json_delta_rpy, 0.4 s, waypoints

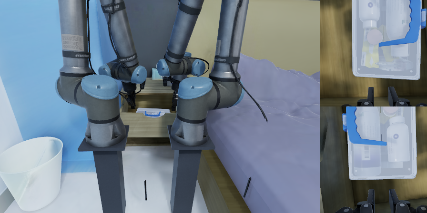R 328 -148 -24, 0 14 -99, 99 -11 -2, 23. L 356 92 -23, 19 -11 -98, -98 9 -20, 24. Camera -563 -1 375, 91 -7 -40, -6 -100 3

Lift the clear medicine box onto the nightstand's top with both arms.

{"right": {"position": {"x": 1.2, "y": 5.4, "z": -33.5}, "rotation": {"roll": -0.1, "pitch": 0.1, "yaw": 0.1}}, "left": {"position": {"x": -0.6, "y": -0.7, "z": -33.2}, "rotation": {"roll": 0.1, "pitch": 0.2, "yaw": 0.1}}}
